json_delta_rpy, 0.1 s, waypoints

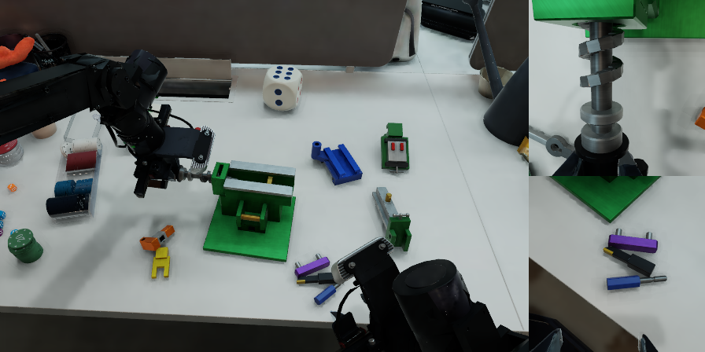R 215 -137 96, 57 41 -71, 59 -81 0, 51. L 454 162 90, 24 -21 -95, -96 9 -26, 24. Camera -32 -36 616, 68 5 -73, 7 -100 0

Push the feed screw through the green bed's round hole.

{"right": {"position": {"x": 0.0, "y": 0.0, "z": -0.4}, "rotation": {"roll": 0.0, "pitch": 0.1, "yaw": 0.1}, "grip": 0.57}, "left": {"position": {"x": -2.1, "y": -15.1, "z": 0.2}, "rotation": {"roll": -0.2, "pitch": 0.6, "yaw": 0.2}, "grip": 0.00}}
